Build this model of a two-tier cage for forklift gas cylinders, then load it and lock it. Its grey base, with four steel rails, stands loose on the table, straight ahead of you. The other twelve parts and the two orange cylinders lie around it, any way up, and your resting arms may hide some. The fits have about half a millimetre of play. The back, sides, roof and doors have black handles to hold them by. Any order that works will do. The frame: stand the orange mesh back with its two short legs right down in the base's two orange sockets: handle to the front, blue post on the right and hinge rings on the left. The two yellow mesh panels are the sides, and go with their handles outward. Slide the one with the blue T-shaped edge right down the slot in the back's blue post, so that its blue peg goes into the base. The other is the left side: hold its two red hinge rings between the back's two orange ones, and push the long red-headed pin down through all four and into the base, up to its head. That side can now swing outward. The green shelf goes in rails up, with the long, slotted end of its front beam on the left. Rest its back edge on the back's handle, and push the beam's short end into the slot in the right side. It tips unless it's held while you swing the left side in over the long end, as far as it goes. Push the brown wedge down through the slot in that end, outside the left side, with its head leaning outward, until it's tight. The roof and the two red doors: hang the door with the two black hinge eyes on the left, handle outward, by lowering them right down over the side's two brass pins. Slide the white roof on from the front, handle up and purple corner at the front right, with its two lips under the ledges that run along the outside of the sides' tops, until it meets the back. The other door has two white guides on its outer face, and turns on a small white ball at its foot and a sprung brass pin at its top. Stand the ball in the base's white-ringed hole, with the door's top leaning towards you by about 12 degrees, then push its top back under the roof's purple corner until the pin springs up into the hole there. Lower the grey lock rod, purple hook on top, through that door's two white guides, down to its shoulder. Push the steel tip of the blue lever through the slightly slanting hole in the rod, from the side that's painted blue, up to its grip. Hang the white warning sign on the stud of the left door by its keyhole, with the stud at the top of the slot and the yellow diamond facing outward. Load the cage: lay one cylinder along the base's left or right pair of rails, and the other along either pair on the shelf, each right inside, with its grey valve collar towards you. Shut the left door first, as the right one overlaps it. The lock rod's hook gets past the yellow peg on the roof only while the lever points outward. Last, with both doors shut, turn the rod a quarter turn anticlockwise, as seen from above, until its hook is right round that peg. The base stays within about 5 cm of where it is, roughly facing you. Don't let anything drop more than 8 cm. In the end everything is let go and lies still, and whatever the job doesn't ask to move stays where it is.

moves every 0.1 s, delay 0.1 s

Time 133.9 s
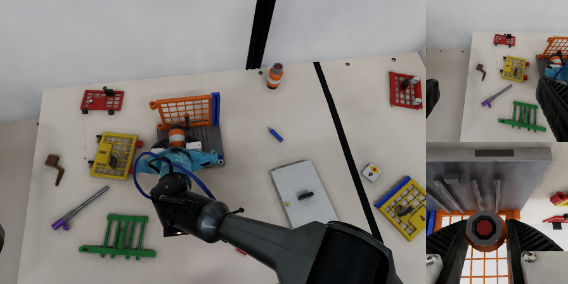C565 R476658325492567574401501488036 L418586266494562579599497510097

R497500510
R497501510
R498500509
R498497507
R498496505
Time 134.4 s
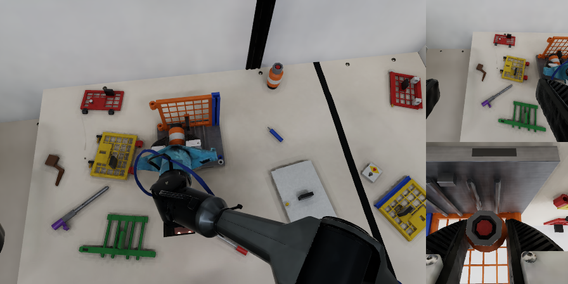C565 R476659326492567574401501488036 L418586266494562579599497510097

R498495505
R498495505
R498495505
R498496504
R499498502
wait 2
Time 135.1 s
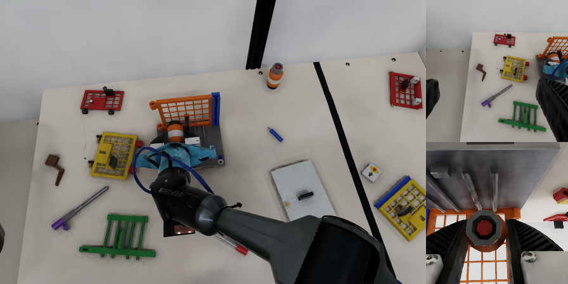C565 R475658328491566575401500488036 L418586266494562579599497510097

hold
R500502500501500500490
R501504500
R501508500
R502511499501499499490
R502511498
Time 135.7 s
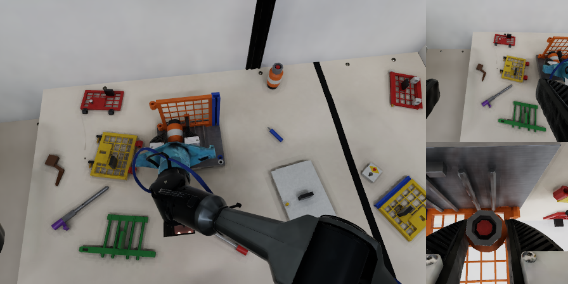C565 R475659328490564576401499488036 L418586266494562579599497510097

R503511498
R502511498
R502510498
R502510498500499500490
R503509498
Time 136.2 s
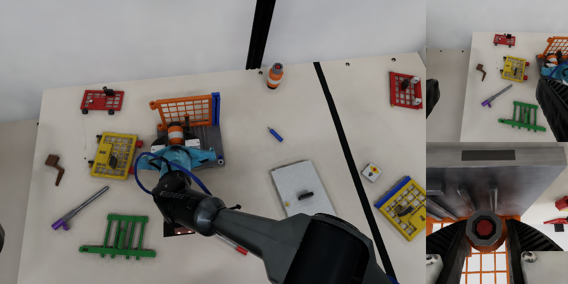C565 R475662328490564576401500487036 L418586266494562579599497510097

R503507498
R503505498
R503504498
R503503498
R503503498
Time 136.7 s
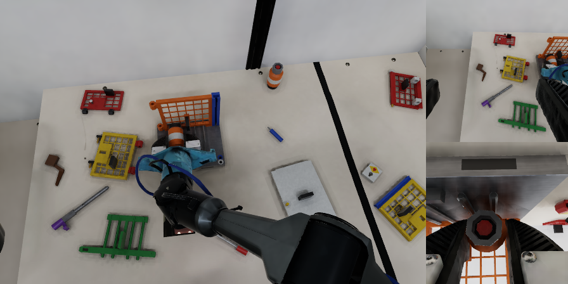C565 R475663328489563577401499487036 L418586266494562579599497510097

R503503498
R502503498
R501502498
R501502499
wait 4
R499501499499500500514
R499501499499500500514
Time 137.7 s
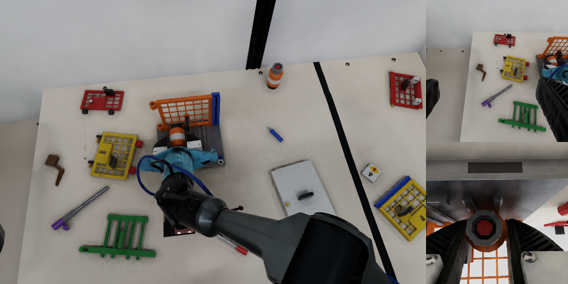C565 R475663328490563577401500487036 L418586266494562579599497510097

R500501499499500500512
hold
R498498501
R499497501
R499498501
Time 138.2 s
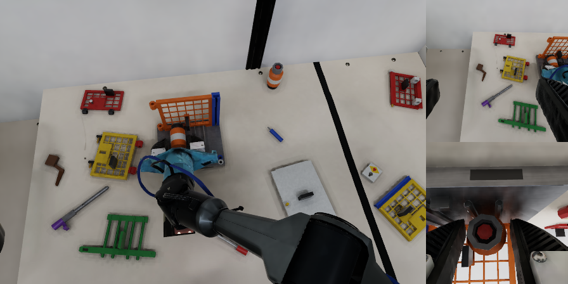C565 R476664328490564576401500487047 L418586266494562579599497510097

R499498501
R499498501
R499498501
R499498501
R499498501
R499498501
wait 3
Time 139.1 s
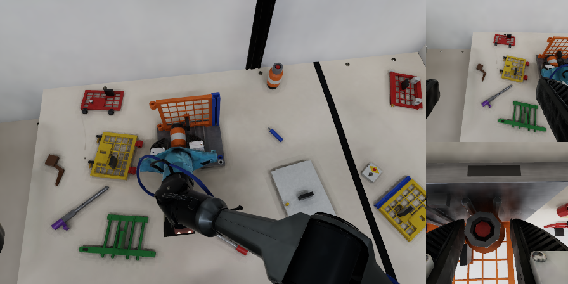C565 R475664328490564576401500487047 L418586266494562579599497510097

hold
R501496495
R500492490
R504482481
R508473474
R517463469501503499507
R524456468501504498507
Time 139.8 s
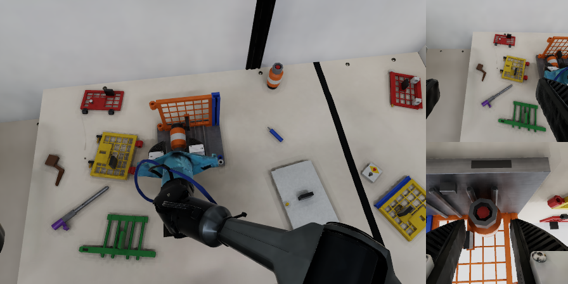C565 R476658322489564576401499487048 L418586266494562579599497510097

R535457475499507498507
R544460481498508498505
R548474493497509497505
R550486503497509497500
R548494509497509497500
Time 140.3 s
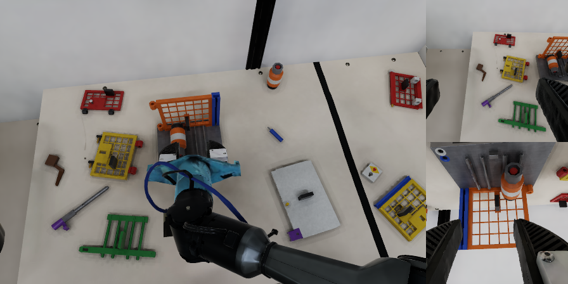C565 R488641315495565576400499495055 L418586266494562579599497510097

R548498511497509498500
R547499511497509498500
R548499511497509498500
R534500507498506499500
R533500505498506499500
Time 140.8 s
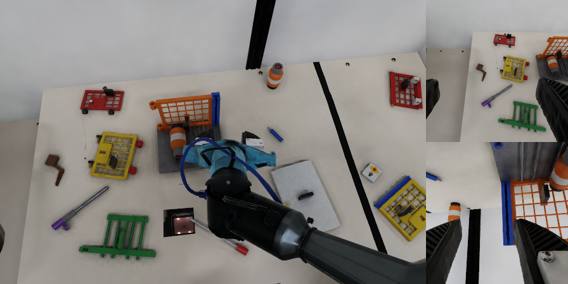C565 R507639320506568573400501508055 L418586266494562579599497510097

R537500505498507500500
R543500506498508500500
R533501504498506500500
R533501502498506500500
R537501501498507500500
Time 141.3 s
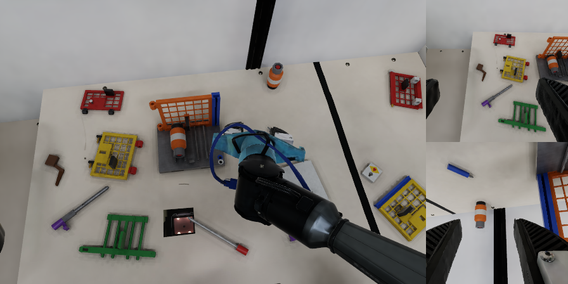C565 R521639323514570570402502518055 L418586266494562579599497510097

R544501501498508500500
R532502500498506500500
R532502498498506500500
R535502496498506501500
R543502495498508501500
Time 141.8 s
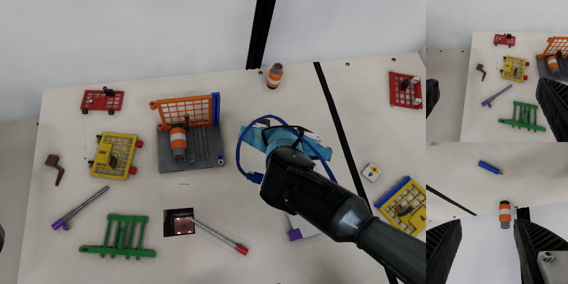C565 R535639323521571567404502528055 L418586266494562579599497510097

R532502496498506501500
R532502494498506501500
R535503492498507501500
R542503490498509501500
R531503491498506500500
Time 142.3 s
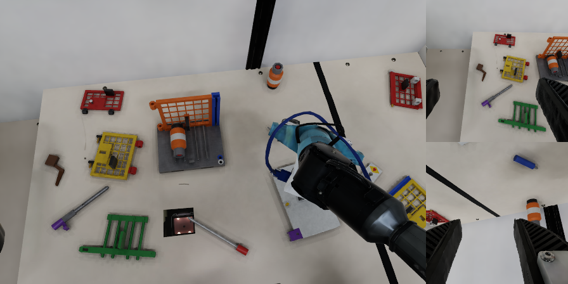C565 R551639321527573562408502538056 L418586266494562579599497510097

R530504489498506501500
R533504486498507501500
R539505483498509501500
R529505487499506501500
R527507484499506501500
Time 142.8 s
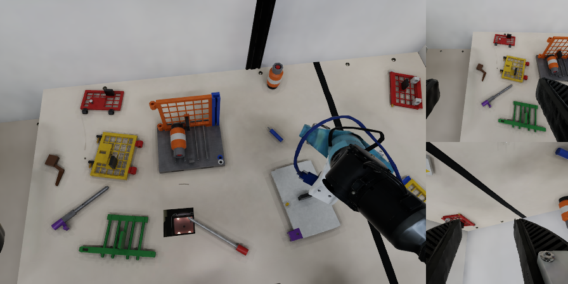C565 R565639317533575557413502549056 L418586266494562579599497510097

R528508480499507502500
R534510475498509502500
R525508481498507502500
R523509479498506502500
R524511475499507502500
